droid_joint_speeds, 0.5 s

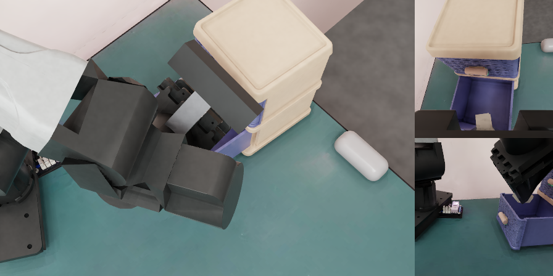R joints -31 74 47 -55 -44 -57, 217 -25 112, 45 54 -71, 54 -80 -27, 19. Camera 200 -282 711, 9 39 -92, 98 -22 0

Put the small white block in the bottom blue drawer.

[0.22, -0.05, -0.13, 0.26, 0.12, 0.27, 0.83]
